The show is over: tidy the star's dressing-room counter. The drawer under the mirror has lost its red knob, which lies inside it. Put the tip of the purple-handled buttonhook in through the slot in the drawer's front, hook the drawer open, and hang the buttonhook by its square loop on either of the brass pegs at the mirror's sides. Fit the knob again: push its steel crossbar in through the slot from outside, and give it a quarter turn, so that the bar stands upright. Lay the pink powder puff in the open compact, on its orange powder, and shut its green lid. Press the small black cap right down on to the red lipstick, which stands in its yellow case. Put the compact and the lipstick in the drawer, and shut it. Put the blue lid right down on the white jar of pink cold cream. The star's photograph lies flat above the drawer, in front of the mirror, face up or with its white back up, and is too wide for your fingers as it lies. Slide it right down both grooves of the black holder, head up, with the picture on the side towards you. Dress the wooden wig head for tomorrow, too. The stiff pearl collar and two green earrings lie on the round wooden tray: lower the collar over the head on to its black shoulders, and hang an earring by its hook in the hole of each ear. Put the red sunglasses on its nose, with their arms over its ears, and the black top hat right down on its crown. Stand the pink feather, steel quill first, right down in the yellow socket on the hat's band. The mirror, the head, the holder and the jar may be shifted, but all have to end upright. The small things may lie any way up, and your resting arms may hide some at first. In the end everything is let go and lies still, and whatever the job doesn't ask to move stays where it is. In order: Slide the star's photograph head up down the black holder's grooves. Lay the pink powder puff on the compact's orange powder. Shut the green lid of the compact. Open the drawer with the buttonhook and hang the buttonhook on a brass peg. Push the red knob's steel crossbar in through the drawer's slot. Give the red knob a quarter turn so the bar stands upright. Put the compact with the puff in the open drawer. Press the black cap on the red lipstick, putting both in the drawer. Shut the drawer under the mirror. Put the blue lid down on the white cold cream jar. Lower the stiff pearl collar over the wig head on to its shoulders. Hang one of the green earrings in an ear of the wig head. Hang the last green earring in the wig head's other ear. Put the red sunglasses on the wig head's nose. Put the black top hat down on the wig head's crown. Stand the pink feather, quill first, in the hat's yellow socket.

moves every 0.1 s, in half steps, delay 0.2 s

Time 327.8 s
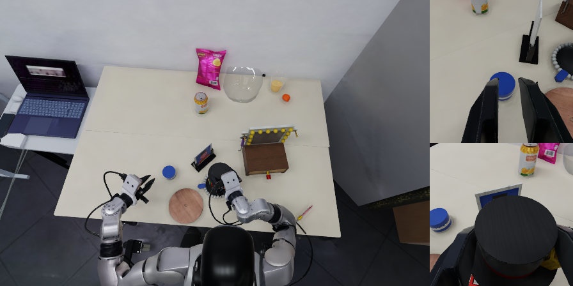C566 R509699311459536584590500544062e564703266 L445702305550542575582502443017e429689228

R500516498
R500514498
R500512496498500498490
R502516496
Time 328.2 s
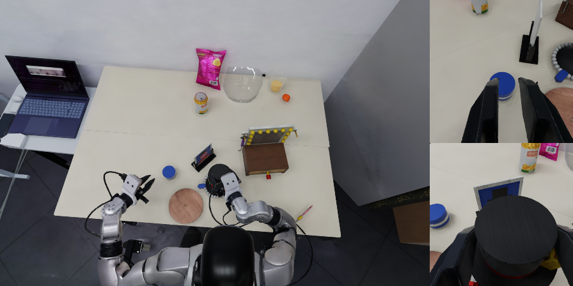C566 R509702311458535584589500545062e564706264 L445702305550542575582502443017e429689228

R501520494493498495490
R501518494494498497490
R501518494494498497490
R502510496498500498517
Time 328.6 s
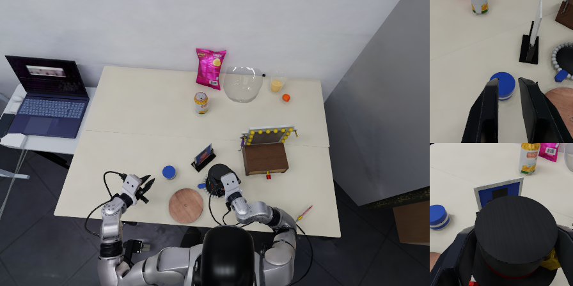C566 R509703311458534584590500545062e564706264 L445702305550542575582502443017e429689228

R502502498500500500517
R502502498500500500515
hold
hold
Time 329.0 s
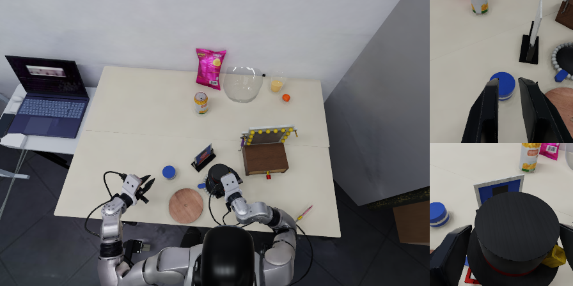C566 R509703311458535584589499545077e564706264 L445702305550542575582502443017e429689228

hold
hold
hold
hold
hold
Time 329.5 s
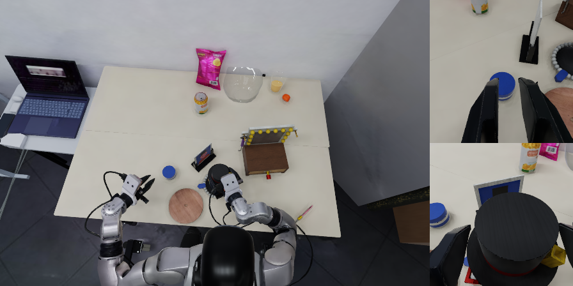C566 R509703311458535584589499545078e565706263 L445702305550542575582502443017e429689228

R509482483
R517462464
R521450448
R521448444498496498500
R534472453495486486460
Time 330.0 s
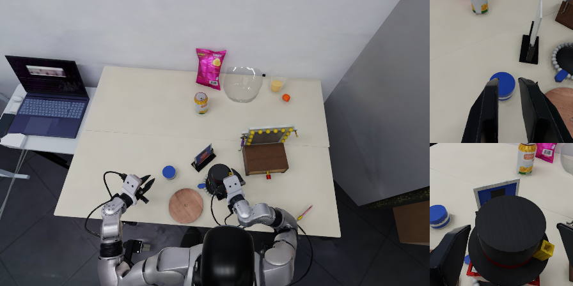C566 R512699308459534585590499544078e567703264 L445702305550542575582502443017e429689228

R545492460492476477460e636304470
R555518469487472469460
R541532464480466476480
R537538461480462474492
